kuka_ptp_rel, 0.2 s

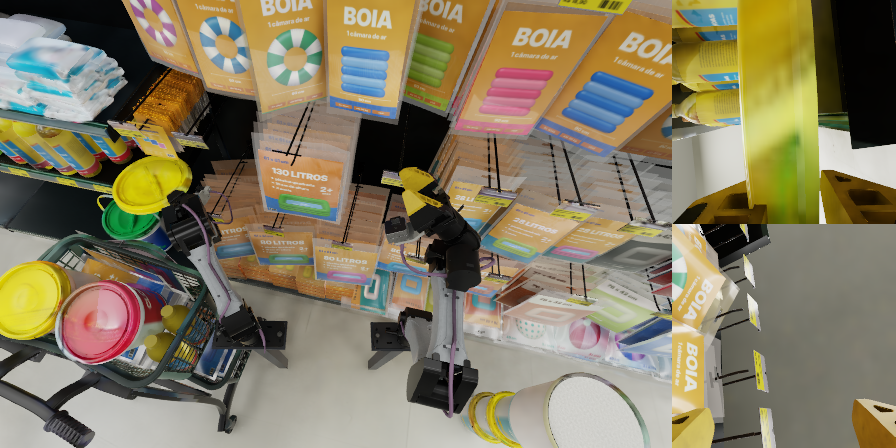R joints -12 49 45 81 -51 -79, 161 -132 1386, 30 74 61, -93 8 37, 65. L joints 29 135 58 68 -21 87, 447 548 894, 63 77 -14, -9 -11 -99, 21. Camera -172 2 1838, 49 -2 -87, 1 -100 2

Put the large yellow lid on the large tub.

R: GRIP(65.7)
L: PTP_REL {A1 0.02, A2 0.08, A3 0.05, A4 0.05, A5 0.02, A6 0.00}
L: GRIP(0.0)
